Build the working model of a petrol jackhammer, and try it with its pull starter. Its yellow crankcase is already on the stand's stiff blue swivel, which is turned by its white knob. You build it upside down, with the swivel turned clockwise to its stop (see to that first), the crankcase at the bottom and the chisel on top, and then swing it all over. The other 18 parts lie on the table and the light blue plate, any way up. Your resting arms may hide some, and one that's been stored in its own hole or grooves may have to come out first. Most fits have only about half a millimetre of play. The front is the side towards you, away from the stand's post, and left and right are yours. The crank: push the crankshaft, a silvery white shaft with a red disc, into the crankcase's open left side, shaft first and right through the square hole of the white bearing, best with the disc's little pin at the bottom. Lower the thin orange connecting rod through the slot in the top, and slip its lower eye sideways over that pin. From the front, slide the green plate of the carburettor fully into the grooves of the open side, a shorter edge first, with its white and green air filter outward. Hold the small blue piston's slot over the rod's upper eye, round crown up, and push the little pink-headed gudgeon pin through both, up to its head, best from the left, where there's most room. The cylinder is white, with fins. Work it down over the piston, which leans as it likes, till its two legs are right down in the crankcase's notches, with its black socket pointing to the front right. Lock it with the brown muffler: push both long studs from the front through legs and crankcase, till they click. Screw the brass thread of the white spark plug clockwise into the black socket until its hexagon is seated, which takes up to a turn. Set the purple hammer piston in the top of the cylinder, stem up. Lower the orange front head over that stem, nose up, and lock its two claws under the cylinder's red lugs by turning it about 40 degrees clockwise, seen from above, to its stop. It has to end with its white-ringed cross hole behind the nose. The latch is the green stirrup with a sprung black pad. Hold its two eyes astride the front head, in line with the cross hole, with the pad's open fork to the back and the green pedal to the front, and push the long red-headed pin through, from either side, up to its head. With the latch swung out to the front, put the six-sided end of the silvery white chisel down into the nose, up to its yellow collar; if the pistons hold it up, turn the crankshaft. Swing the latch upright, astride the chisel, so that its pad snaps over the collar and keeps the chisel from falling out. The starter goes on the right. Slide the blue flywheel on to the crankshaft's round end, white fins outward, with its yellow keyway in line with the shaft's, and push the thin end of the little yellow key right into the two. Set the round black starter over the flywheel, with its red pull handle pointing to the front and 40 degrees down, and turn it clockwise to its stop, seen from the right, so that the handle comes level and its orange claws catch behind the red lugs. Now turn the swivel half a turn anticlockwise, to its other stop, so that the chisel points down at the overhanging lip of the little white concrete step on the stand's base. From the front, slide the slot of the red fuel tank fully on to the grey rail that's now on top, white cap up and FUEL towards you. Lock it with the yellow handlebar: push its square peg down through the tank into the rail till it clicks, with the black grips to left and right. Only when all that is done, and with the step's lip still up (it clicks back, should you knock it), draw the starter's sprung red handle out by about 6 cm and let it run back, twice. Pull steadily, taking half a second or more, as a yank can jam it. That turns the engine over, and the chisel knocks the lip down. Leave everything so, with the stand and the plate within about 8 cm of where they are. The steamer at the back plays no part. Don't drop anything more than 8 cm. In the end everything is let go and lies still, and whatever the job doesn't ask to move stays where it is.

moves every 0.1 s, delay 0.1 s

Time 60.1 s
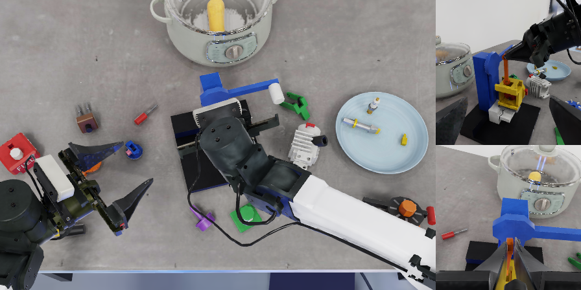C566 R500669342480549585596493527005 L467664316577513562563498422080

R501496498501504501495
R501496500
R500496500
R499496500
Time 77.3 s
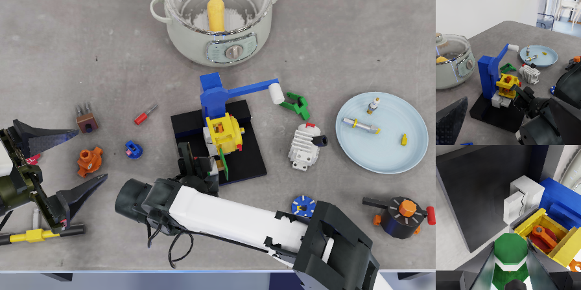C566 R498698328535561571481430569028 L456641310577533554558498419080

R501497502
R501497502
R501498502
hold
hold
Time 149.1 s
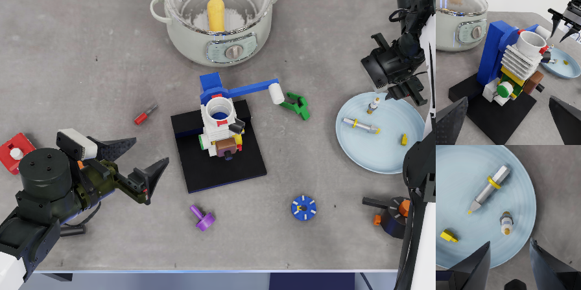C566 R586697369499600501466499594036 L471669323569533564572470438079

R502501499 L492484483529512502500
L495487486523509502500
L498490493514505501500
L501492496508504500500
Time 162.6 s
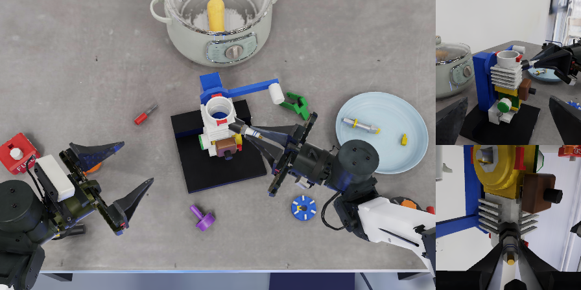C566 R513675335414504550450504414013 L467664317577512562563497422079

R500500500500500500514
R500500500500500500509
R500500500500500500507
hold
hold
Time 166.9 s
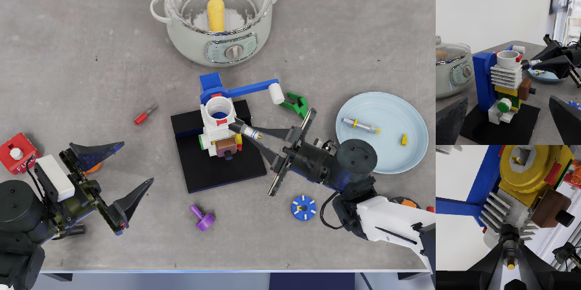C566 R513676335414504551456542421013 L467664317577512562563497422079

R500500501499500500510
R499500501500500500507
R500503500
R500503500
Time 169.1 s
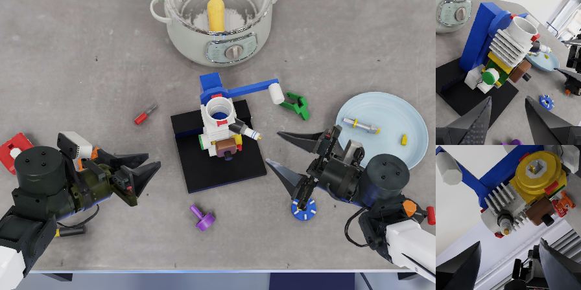C566 R524675326415509552478584450067 L474676321575542550565444449033

R507497495536498474512 L510527496460489500500
R508495495536498474500 L509527494460488501500
R508494495537498474500 L508526491461486504500
R508492495537498474500 L508527488462485506500
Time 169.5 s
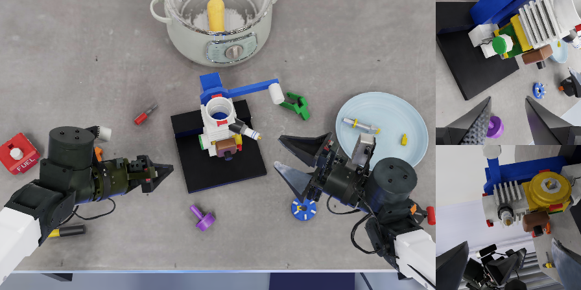C566 R526674324417512554508599490079 L478685319569563534569429491033

R508491496537498474500 L506526486463484508500
R508490496537497474500 L504526484463483510500
R508489496537497474500 L503526482464482513500
R508488495537497474500 L503527480465482515500
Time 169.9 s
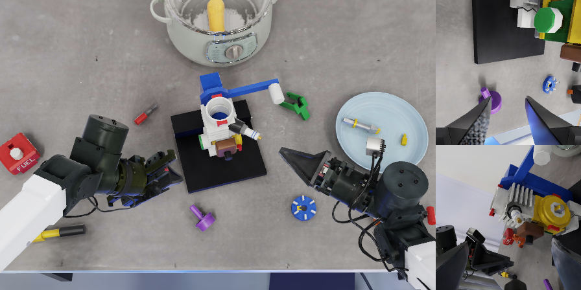C566 R528671322418513556533590528079 L480693315559579517573439530033

R509488495537497474500 L506532483474486513500
R509488495536497474500 L510535487483490510500
R508489494535497475500 L507523493492494506500
R508489494534497475500 L502510498498497502500
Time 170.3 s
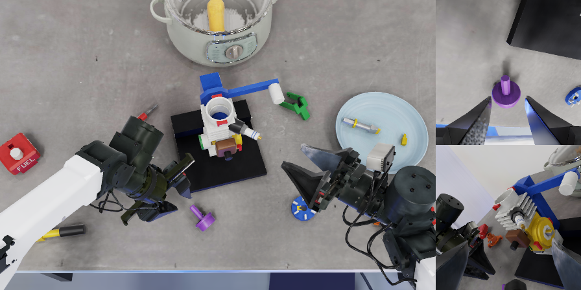C566 R531668320420514558554556563079 L484703310547588499573462557033

R507491495529498479500 L499502501
R506492496524498482500 L498502500
R505493497518499487500 L498501500
R504493498515499490500 L498501500
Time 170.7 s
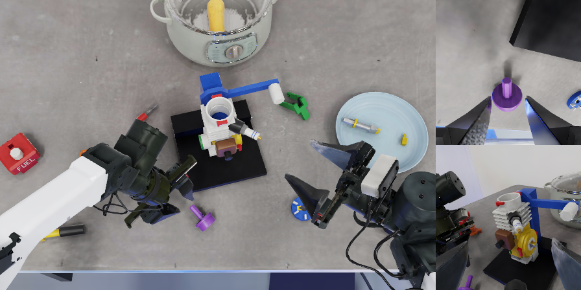C566 R533666317421514559561516578079 L484705310547588499572462558033

R503494499510500494500
R502495500505500497500
R502496501
R501496501
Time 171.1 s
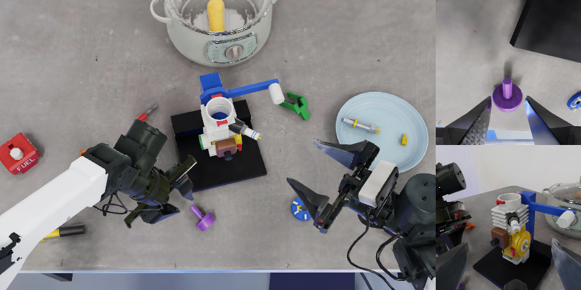C566 R534665317421515560561507579079 L484705310547589500572462558033

R501496501
R501495501
R501495501
R500496500
R500498499
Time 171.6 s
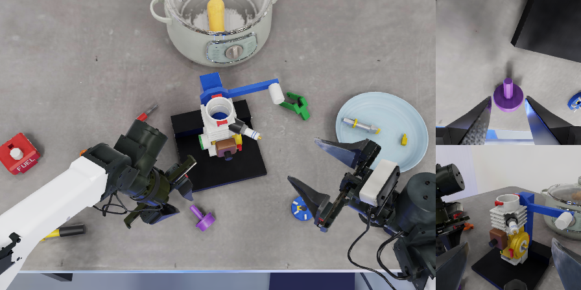C566 R534665317421514560561507579079 L484705309546589499572463558033

hold
hold
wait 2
L503507501501500501500
L506513501502499501500
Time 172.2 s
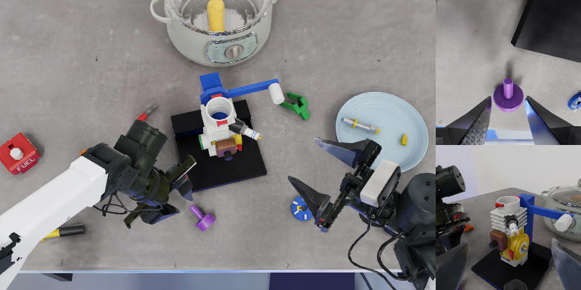C566 R534664317421514560561506579079 L484705309546589500572463558033

L508515501
L507510502
L506507503
L505507502
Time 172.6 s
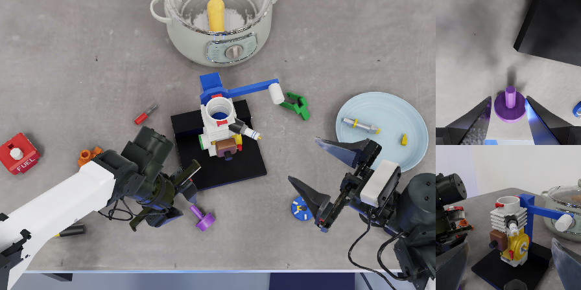C566 R534664317421514560561506579079 L486710310545589501572463558033

L505508501
L505508501
L506508501
L506508501
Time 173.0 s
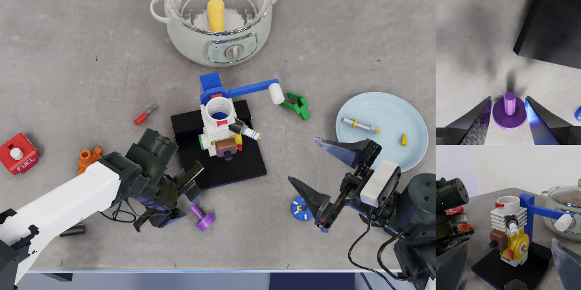C566 R534664317421514560561506579079 L487712310545589501572463558033

L504505500
L503502500
L502501501
L502501501501500500467
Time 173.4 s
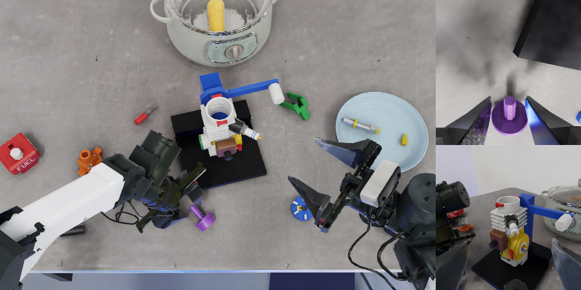C566 R534664317421514560561506579079 L488714310545589501572463558033

L502501501501500500467
L502501500501500500481
L501501500500500500491
L500501500500500500491
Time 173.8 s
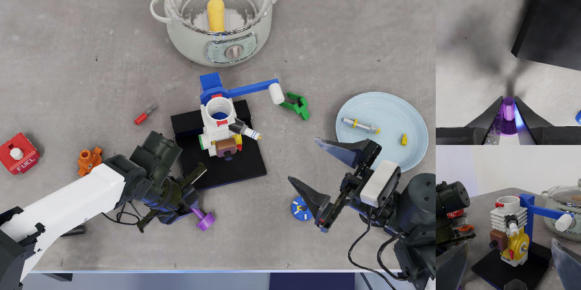C566 R534664317421514560561506579079 L488714310545589502572462558010

L500500500500500500491
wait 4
L501484501502501500491
L502467503504503500491
L506451512516511500491
L507447518526519501491
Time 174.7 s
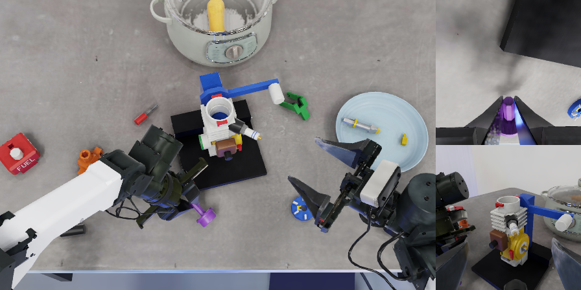C566 R534664317421514560561506579079 L489706312545589505574459554010

L507447521533523503491
L506447523535524504491
L504443521536523506491
L502440520537522507491
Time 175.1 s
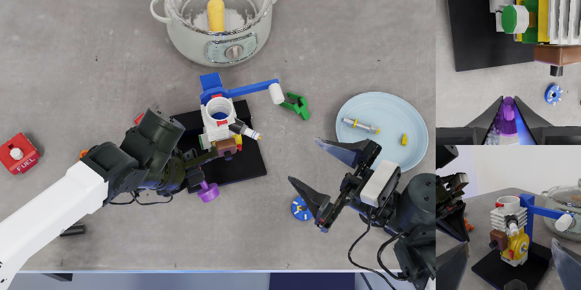C566 R534664317421514560561506579079 L492687319546584527585449515010

L501441517534519508491
L500444515532517508491
L502450516530514509491
L504454519530513508491
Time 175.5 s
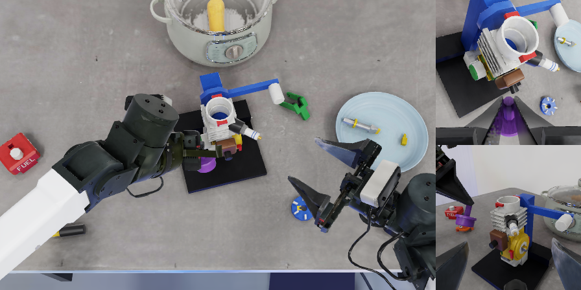C566 R534664317421514560561506579079 L492664326546572552589463472010

L511461527530511508491
L517466533530510508491
L522477536528507508491
L522485535526506508491
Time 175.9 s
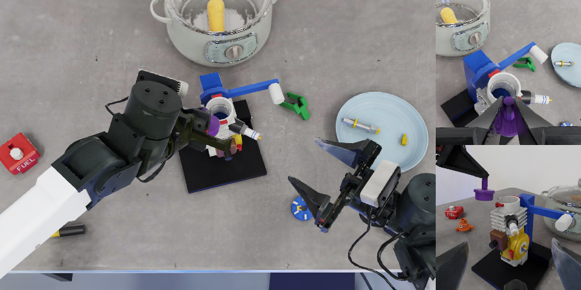C566 R534664317421514560561506579079 L497655337545557568587487453010

L514497523517504505491
L507505511509502501491
L503504503504501499491
L502498502503500499491
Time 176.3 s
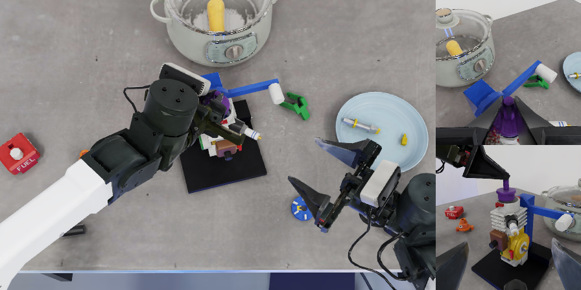C566 R534664317421514560561506579079 L500657343544551574586498449010

L502493501
L502494501
L502494500
L502494501
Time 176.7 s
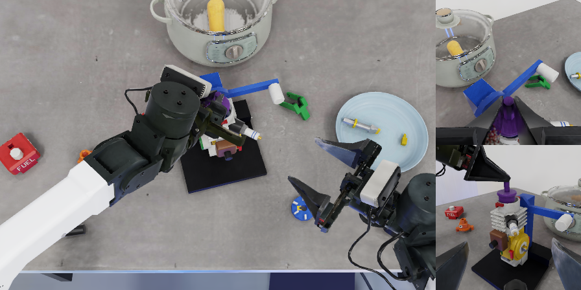C566 R534664317421514560561506579079 L500657343544550574586499450010

L501495500
L501496500
L501497500
L501497500
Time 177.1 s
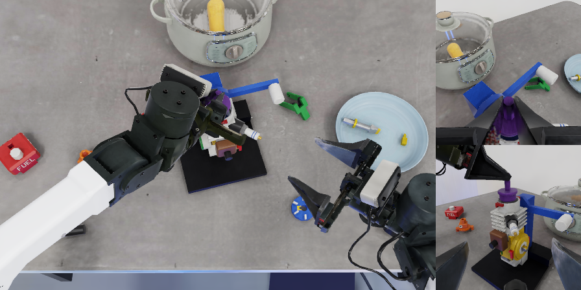C566 R534664317421514560561506579079 L500657343544549575586499450010

L500499500
hold
hold
hold
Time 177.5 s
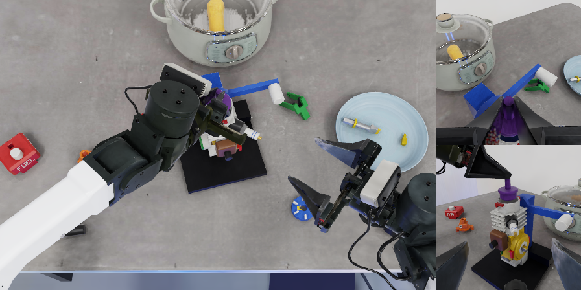C566 R534664317421514560561506579079 L500656343545549575586499450010

hold
L500502499500501499491
L500503499501501498491
L500503499
L500503500
L500503500
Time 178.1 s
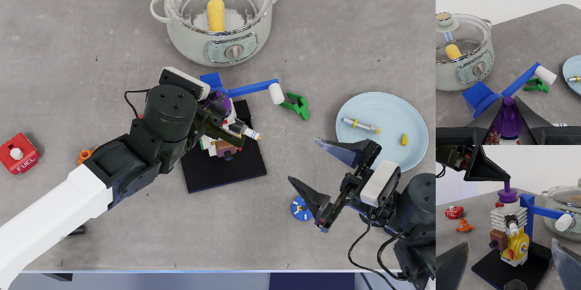C566 R534664317421514560561506579079 L500657343546547575586498449010

L500504501
L500505501
L501507500
L501509500
